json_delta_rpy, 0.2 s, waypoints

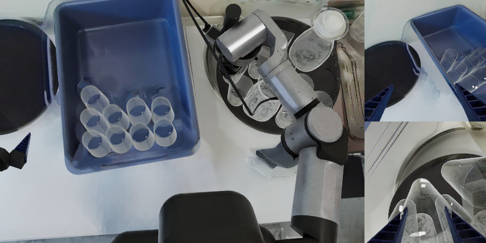R 530 -173 111, 14 1 -99, 71 -70 10, 62. L 346 417 276, 76 -31 -56, -37 -93 1, 103. Camera 120 12 1269, 21 -1 -98, -7 -100 0

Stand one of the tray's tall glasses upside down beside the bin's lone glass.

{"right": {"position": {"x": -0.1, "y": -0.1, "z": 0.0}, "rotation": {"roll": -0.1, "pitch": 0.0, "yaw": 0.1}, "grip": 0.21}}
